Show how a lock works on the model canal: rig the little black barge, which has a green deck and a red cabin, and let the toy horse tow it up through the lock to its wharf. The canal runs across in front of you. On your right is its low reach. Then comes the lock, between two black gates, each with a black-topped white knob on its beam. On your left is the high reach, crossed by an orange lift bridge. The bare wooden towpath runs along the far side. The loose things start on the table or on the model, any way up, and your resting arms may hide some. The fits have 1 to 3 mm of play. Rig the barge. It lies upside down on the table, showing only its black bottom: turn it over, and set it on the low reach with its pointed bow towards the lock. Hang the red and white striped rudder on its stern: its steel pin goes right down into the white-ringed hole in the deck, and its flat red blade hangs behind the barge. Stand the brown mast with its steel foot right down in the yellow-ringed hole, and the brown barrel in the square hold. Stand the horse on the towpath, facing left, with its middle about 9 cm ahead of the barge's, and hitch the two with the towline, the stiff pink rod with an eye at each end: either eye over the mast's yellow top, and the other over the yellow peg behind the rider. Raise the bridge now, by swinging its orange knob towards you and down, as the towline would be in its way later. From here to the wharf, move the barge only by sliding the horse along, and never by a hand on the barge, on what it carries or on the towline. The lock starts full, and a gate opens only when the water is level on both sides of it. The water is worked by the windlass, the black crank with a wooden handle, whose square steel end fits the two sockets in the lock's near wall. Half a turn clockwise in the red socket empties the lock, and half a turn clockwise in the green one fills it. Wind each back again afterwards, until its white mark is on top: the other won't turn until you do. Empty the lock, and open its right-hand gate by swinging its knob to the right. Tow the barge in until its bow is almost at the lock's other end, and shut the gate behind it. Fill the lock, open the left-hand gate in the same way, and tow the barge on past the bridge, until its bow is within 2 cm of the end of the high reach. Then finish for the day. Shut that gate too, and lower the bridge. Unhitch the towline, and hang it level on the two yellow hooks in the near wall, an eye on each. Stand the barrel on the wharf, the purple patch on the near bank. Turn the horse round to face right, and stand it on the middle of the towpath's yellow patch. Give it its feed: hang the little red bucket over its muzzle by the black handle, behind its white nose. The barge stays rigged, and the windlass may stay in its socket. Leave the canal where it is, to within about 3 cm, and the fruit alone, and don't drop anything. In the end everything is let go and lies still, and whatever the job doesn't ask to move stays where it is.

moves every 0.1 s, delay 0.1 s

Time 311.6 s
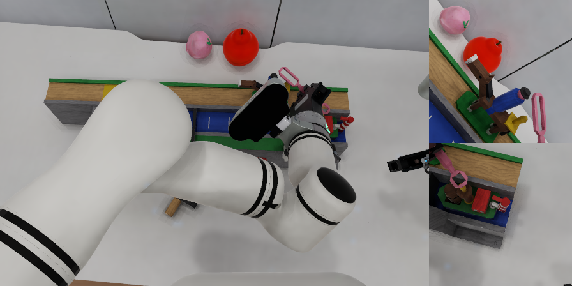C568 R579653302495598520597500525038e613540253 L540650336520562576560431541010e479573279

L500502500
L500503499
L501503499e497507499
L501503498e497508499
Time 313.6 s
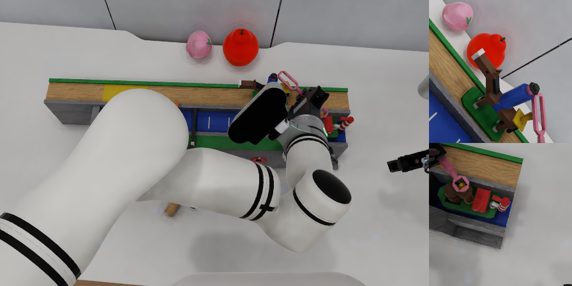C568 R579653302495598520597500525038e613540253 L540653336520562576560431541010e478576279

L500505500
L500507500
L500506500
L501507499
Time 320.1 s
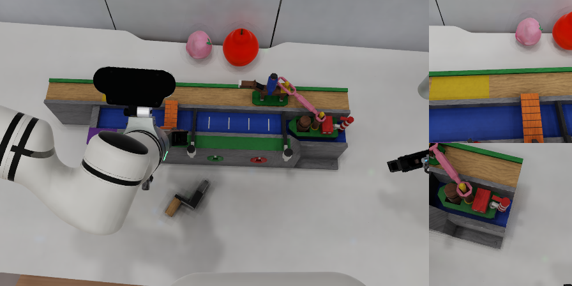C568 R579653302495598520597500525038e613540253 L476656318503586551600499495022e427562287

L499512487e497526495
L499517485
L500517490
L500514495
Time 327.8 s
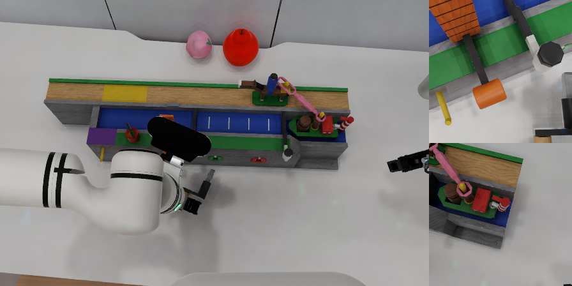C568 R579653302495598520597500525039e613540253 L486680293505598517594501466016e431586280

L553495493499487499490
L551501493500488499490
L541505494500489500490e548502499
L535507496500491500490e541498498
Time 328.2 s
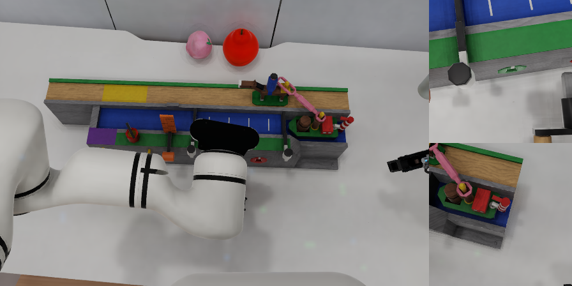C568 R579653302495598520597500525039e613540253 L505680291502598517599501487016e450589281

L524509501500493500490
L517509503500495499490
L508505502
L504501500
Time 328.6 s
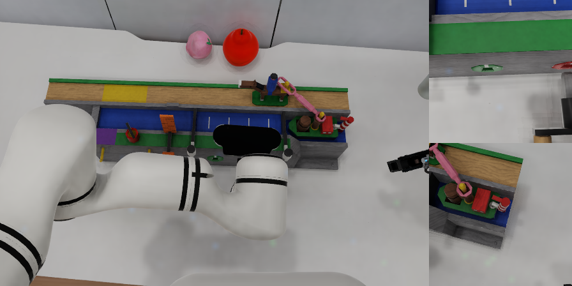C568 R579653302495598520597500525039e613540253 L511683292500598517600501495016e459589279

hold
hold
hold
hold
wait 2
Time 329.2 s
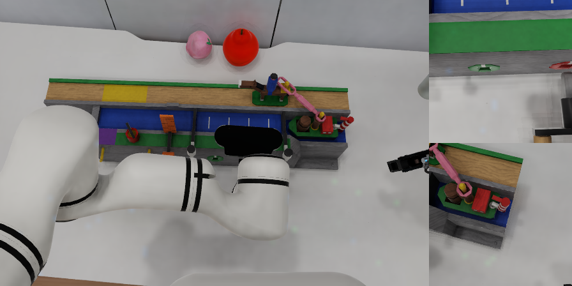C568 R579653302495598520597500525039e613540253 L512683292501598517600500495016e460589279

hold
L500500503500500502490
L500500505500500503490
L500500503
hold
L500500501e503491504
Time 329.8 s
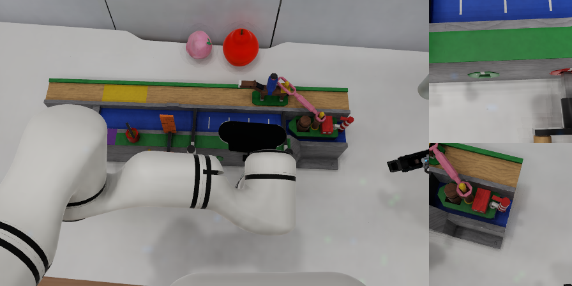C568 R579653302495598520597500525039e613540253 L512683294498598518600503495016e462588279

Le504490505
L500498505
L499499506
L499500507
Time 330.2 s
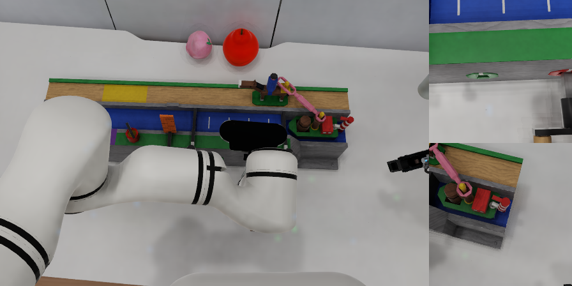C568 R579653302495598520597500525039e613540253 L512684294498598517600503495016e463586281

L499500509
L499499510e503491504
L500498510e503490504
L501498508
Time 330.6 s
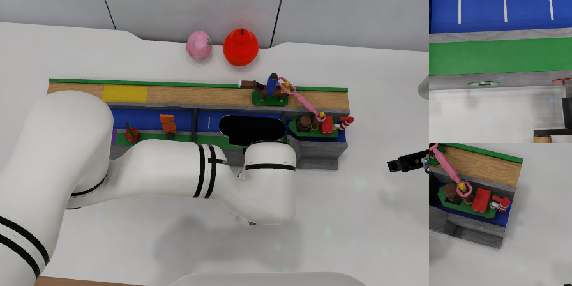C568 R579653302495598520597500525039e613540253 L512684297498598517600503495016e463585281

L500499508
L500500506
L500500507
L500499504
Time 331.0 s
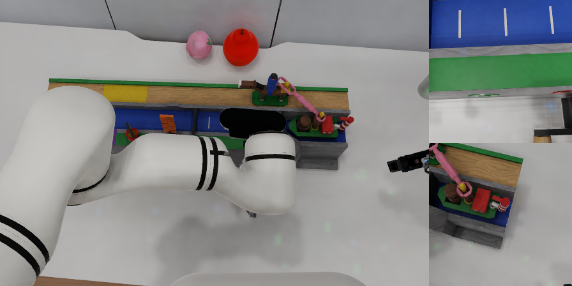C568 R579653302495598520597500525039e613540253 L512684300498598518600503495016e464583282

L500499503e503493503
L500500504e503492503
L500499505
L499499502
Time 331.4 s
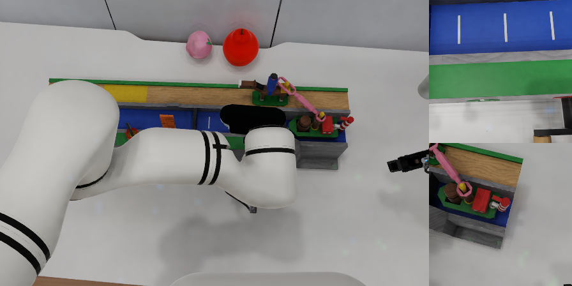C568 R579653302495598520597500525039e613540253 L512684301498599517600503495016e465582282

L499499502
L499499502
L499499502
L499499502
L499500502
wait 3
L502492500
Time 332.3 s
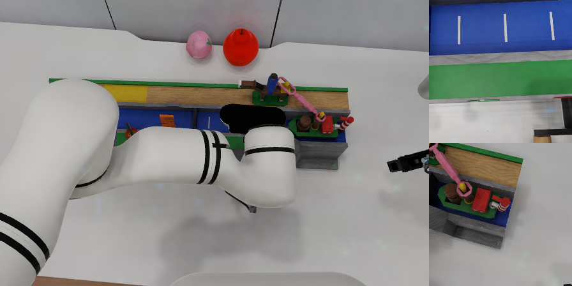C568 R579653302495598520597500525039e613540253 L512683301498599517600503495016e465581283

L504484498
L510482498
L514484498
L518489498
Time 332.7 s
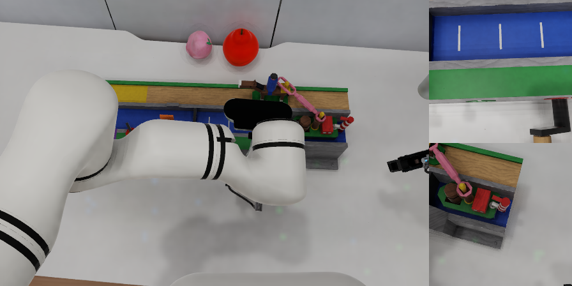C568 R579653302495598520597500525039e613540253 L515677301498598517600503496016e467578283

L521493498e523490495
L524499498e525492492
L528503498
L523510498
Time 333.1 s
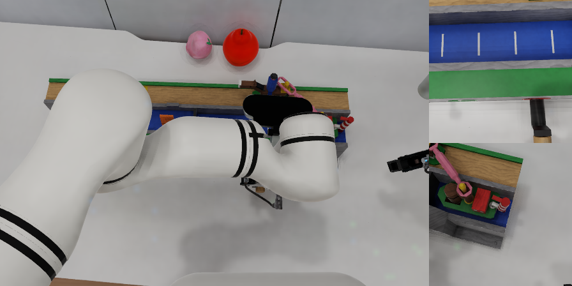C568 R579653302495598520597500525039e613540253 L523676300498599517600503496016e475576280

L514512498
L509510499
L505509499
L503509499e509499494
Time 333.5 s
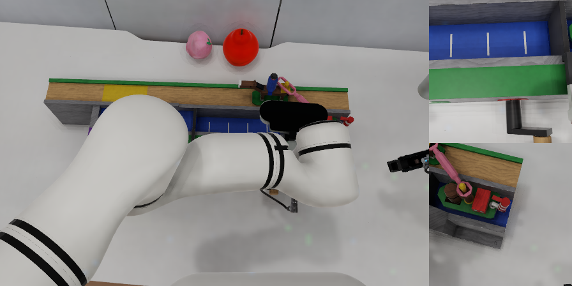C568 R579653302495598520597500525039e613540253 L527680300498598517600503495016e480578276

L503508499e509498495
L502504499
L500506499
L500507499
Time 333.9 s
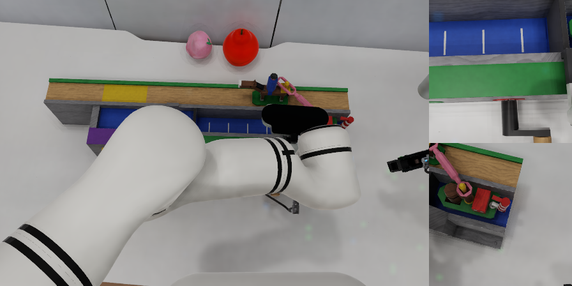C568 R579653302495598520597500525039e613540253 L528683300498598517600503495016e482578275

L500508499
L500507499
L500504499
L500502499
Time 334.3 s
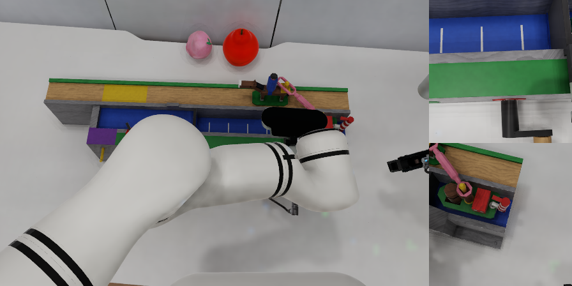C568 R579653302495598520597500525039e613540253 L528684300498598517600503495016e483579274

hold
hold
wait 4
L498492499
L497484498
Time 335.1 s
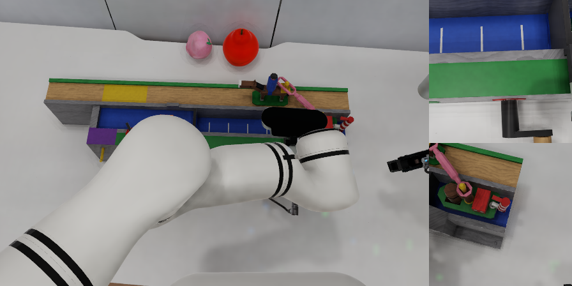C568 R579653302495598520597500525039e613540253 L528683300498598518600503495016e482578275

L492481499
L487483500
L483488501
L481492501e483486514
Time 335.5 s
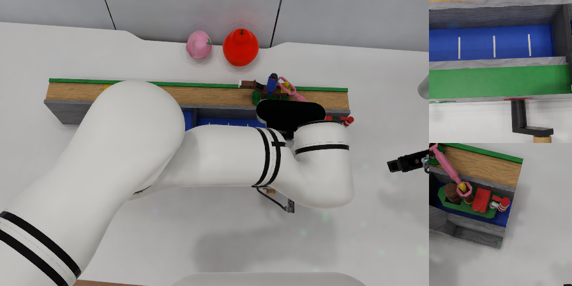C568 R579653302495598520597500525039e613540253 L524677300498598518600503495016e477573280

L478498501e483490512
L477502501
L479510501
L482515500
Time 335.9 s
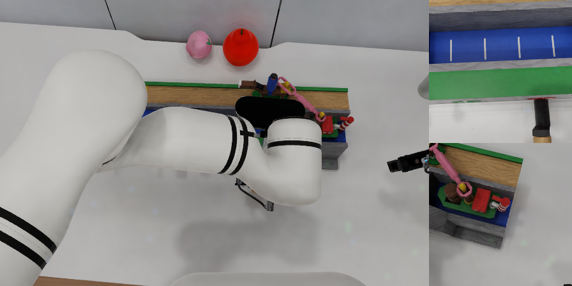C568 R579653302495598520597500525039e613540253 L516677300498598518600503495016e470571284

L491510499
L496510499
L496512499
L497510499e496514497
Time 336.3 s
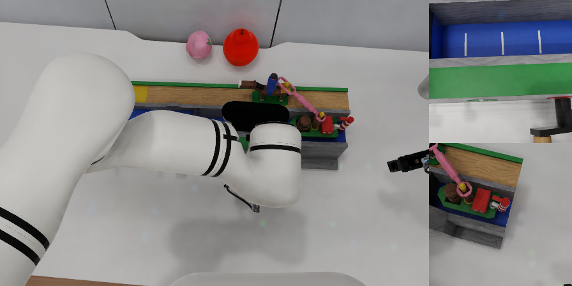C568 R579653302495598520597500525039e613540253 L513682301498598518600503495016e468574284

L499508499e497514496
L500510498
L501509498
L501507498
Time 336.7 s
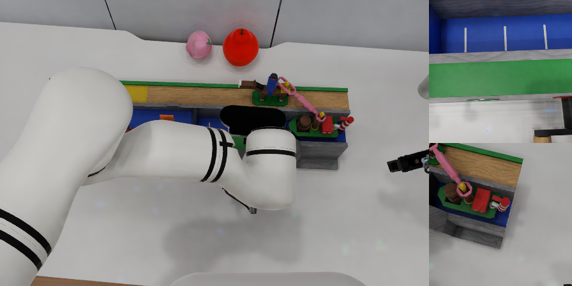C568 R579653302495598520597500525039e613540253 L512684301498598518600503495016e467577283

L500500499
L499495499
L499496498
L499498499
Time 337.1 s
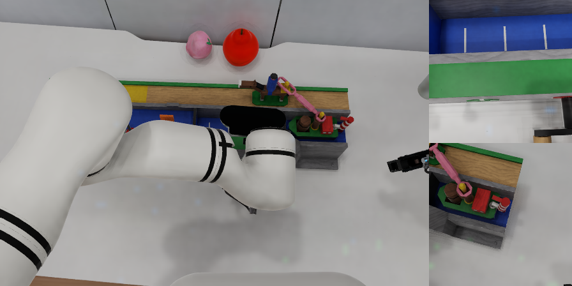C568 R579653302495598520597500525039e613540253 L512684301498598518600503495016e467577284

hold
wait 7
L500501492
L500501486
L499501483
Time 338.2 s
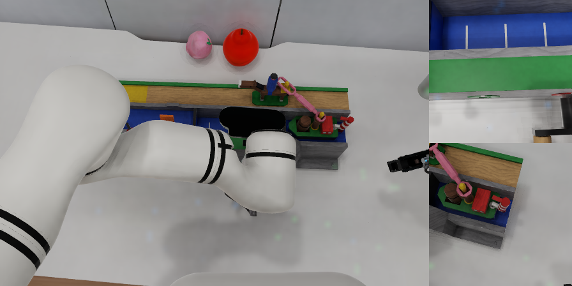C568 R579653302495598520597500525039e613540253 L512683298498598518600503495017e466577284

L499501483
L500501483
L500501484
L487500477
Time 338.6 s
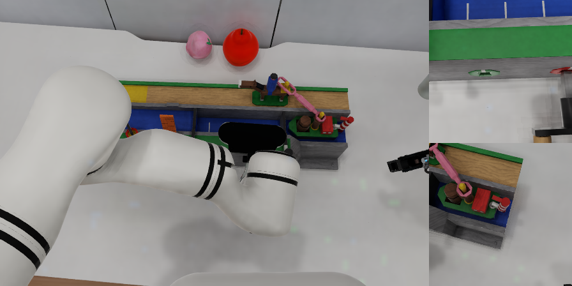C568 R579653302495598520597500525039e613540253 L512683292498598518600503496017e464577284

L474499470e478508503
L463499481e466509505
L458499492
L461499510
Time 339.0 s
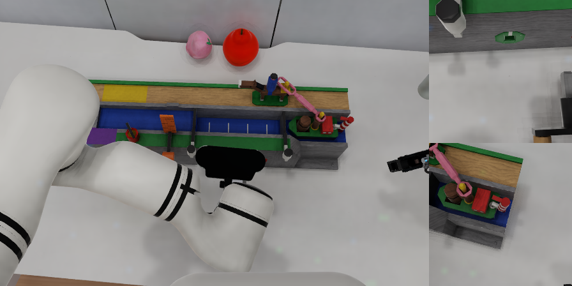C568 R579653302495598520597500525039e613540253 L498683284498598518600503494017e455578285

L469499521
L481502525e473504499
L489505521e481510496
L494505509
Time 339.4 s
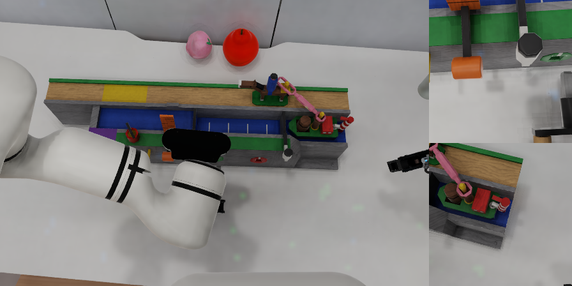C568 R579653302495598520597500525039e613540253 L490683293498598518600503494017e445578287

L498502501
L502501498
L502501498
L502501498
L502501498
L501500498
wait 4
L501500503499500499490
L501499506498501498490
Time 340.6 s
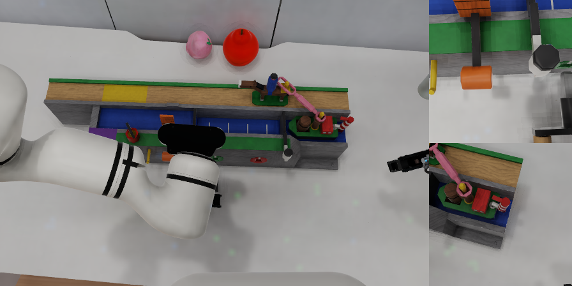C568 R579653302495598520597500525039e613540253 L490684293499599517600502494017e443579286

L498499507
L497500504e495506497
L499500502e496509496
L498501502
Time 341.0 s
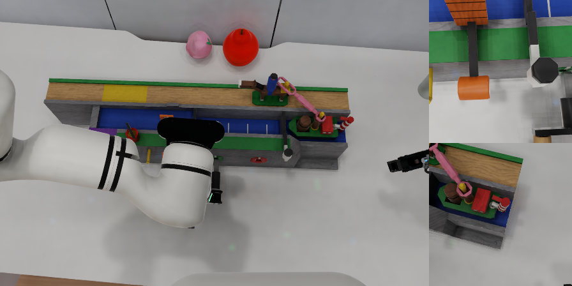C568 R579653302495598520597500525039e613540253 L490683295500599516600501494017e441579286

L499501503
L499500503
L500500504
L500500507
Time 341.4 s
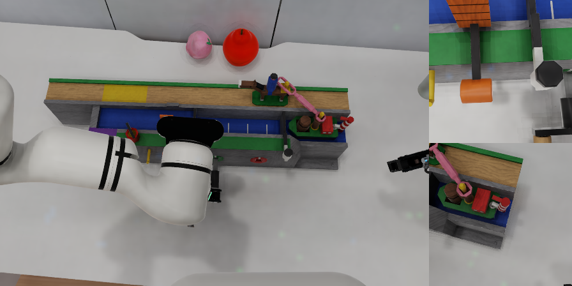C568 R579653302495598520597500525039e613540253 L489683296500599516600501494017e441580285

L500499509
L500499509
L500499508e499503498
L500499508e500504498
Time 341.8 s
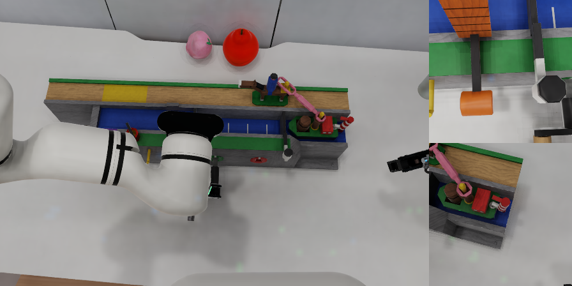C568 R579653302495598520597500525039e613540253 L490683298500599516600501494017e441580285

L500500507
L500500506
L500500505
L501499506
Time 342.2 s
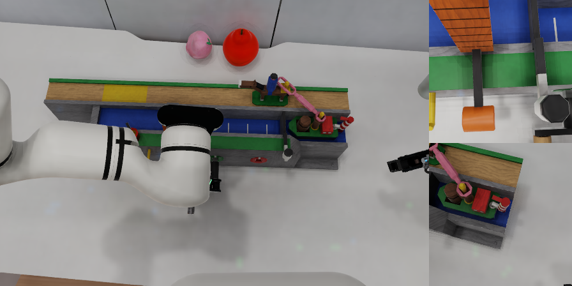C568 R579653302495598520597500525039e613540253 L489684300500599516600501494017e440581285

L501499507
L501499507
L500499504
L500499502
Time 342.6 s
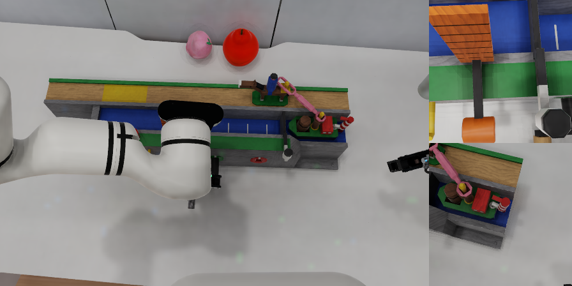C568 R579653302495598520597500525039e613540253 L490683302500599515600501494017e441581285

L501499502
hold
L500499502
hold
L500500501500500500514
L500500501500500500511
L500500501500500500508
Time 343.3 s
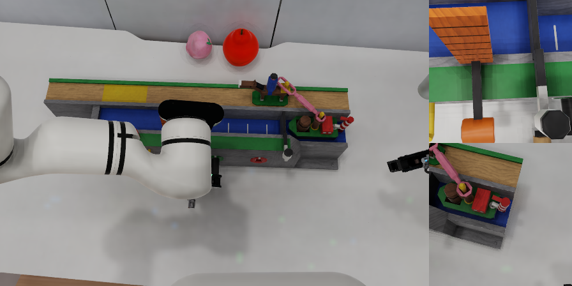C568 R579653302495598520597500525039e612540253 L490683302500599516600501494026e441580285

hold
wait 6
R476498500505504500500 L500490498
R452496500509509500500 L500480497
R431496495509505501494 L499476498
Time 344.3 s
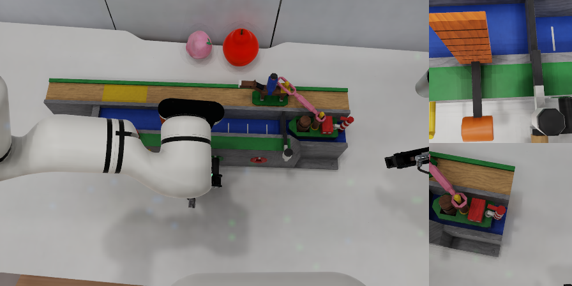C568 R572652303498596528599498514039e609543257 L490679301500599515600500494026e440579286

R432496495510506501494e472539538 L498476498
R432496496510506501492e461547541 L499478490502483496500
R433499493509507502495 L499480483504467491500
R440501495508505501500 L497483483503464489500
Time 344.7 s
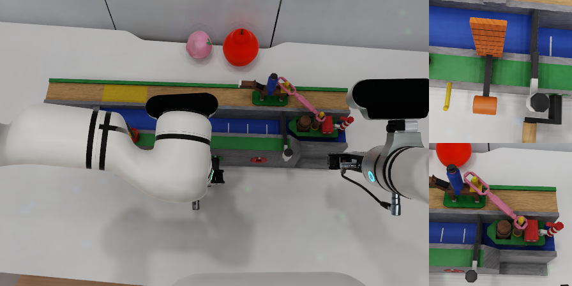C568 R546650304502590543600498498030e594555271 L491670297503598519598493520026e437576287

R447503497508503501500 L497483487502463489500e488505496
R466510504505502501500 L498483493502463488505e490505496
R481518507502500500500 L501482498502464487505
R494521511e496524498 L499483504501463487506
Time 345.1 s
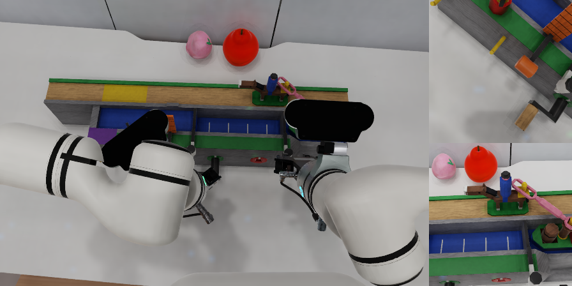C568 R531653306503586551600500495029e577565279 L491662295510596525568475569030e432579284

R498522509e503525495 L500484508500463486500
R501521507 L501484514499464485500
R501519508 L501484518498464485500
R500511504 L501484524497463484505
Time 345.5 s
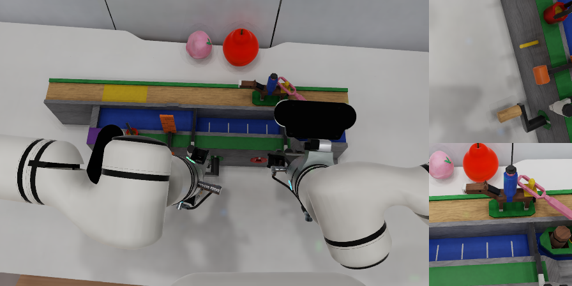C568 R531661310503586551600500495029e577572278 L493654301516594531513466593033e428583282

R500504501 L503484529497464483505e493503496
Re504510496 L502484536497464483505e494501498
Re505512496 L503482542496465482500
R501501498 L503484546495466482500
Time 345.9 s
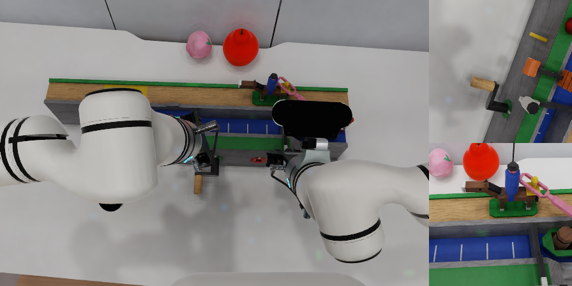C568 R531662311503586551600500495029e578574277 L495645317523590538454476586039e427584280

L504486546495467482500
L506487546495471483500
L507487546496474484500
L504493525497486491500
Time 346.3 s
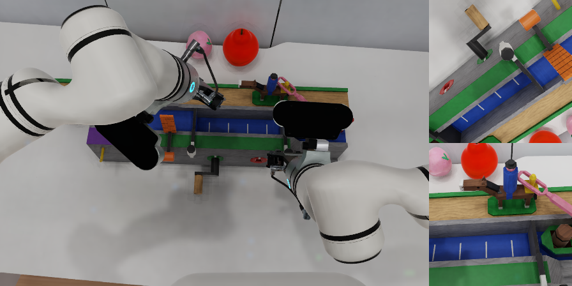C568 R531662310503586550600500494029e578576277 L496639337527586542417499556039e429585281

Re502506497 L503499505e501495503
Re502506498 L502501498e499496502
hold
hold
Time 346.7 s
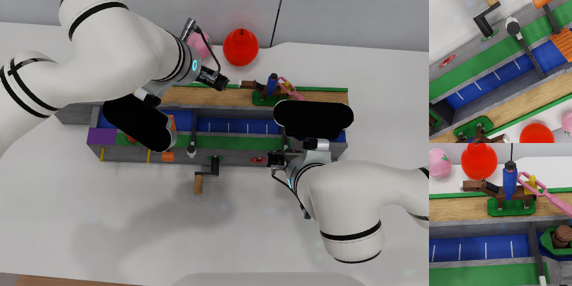C568 R531662310503586551600500494029e579577276 L497639338528586542416501555039e430584281

hold
R499501500500500500477
R500500500500500500477
R500500501500500500488
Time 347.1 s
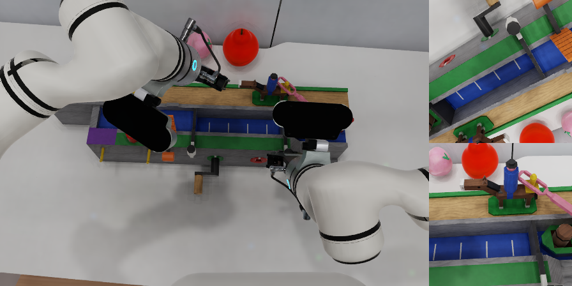C568 R531662310503586550600500494015e579577276 L497639338528586542416501555039e430584281

R499500501500500500492
R499500501500500500492
R500500501500500500492
hold
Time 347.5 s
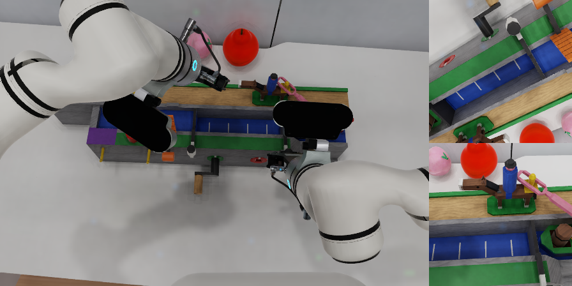C568 R531662310503586550600500494015e579577276 L497639338528586542416501555039e430584281

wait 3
R503500501
R506500501
R508500501
R509500501
R508500501
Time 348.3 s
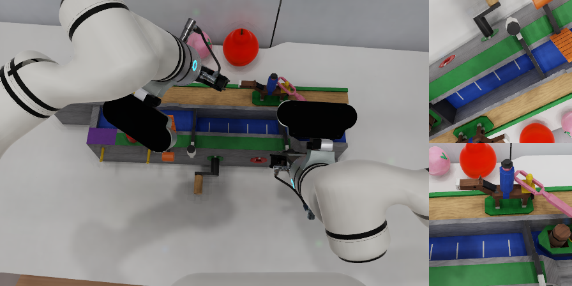C568 R533662310503587550600500495015e581577275 L497639338528586542416501555039e430584281

R508500502e509504496
R509500503e510504495
R510500504
R510500504
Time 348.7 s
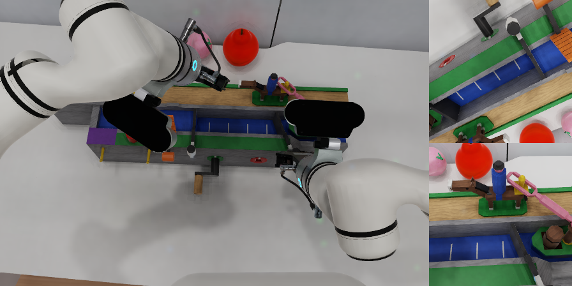C568 R536662311503587550600500495015e584577274 L497639338528586542416501555039e430584281

R508500504
R507500505
R506500505
R507500506
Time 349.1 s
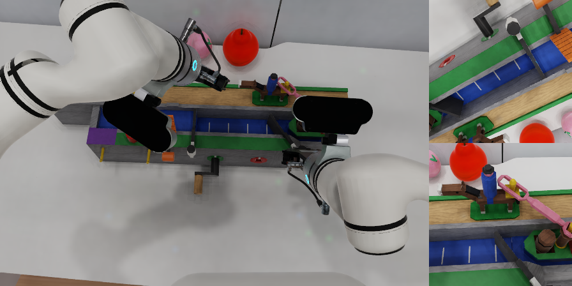C568 R538662312503587550600500494015e586576273 L497639338528586542416501555039e430584281

R507500506
R506500506
R504500506
R504500506
